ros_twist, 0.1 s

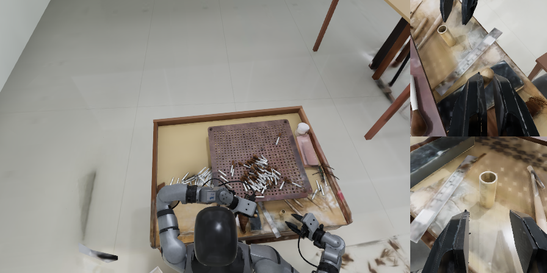R 164 -299 27, 63 65 -43, 71 -70 -1, 36. L 167 -144 79, -23 -77 -59, -89 41 -19, 9. Camera -111 25 1011, 57 2 -82, 1 -100 -2

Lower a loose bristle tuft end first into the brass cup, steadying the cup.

right_twist: {linear: {x: -0.001, y: -0.003, z: 0.003}, angular: {x: 0.00, y: 0.00, z: 0.00}}
right_gripper: {position: 0.036}
left_twist: {linear: {x: 0.001, y: -0.055, z: -0.010}, angular: {x: -0.29, y: 0.25, z: 0.59}}
left_gripper: {position: 0.005}
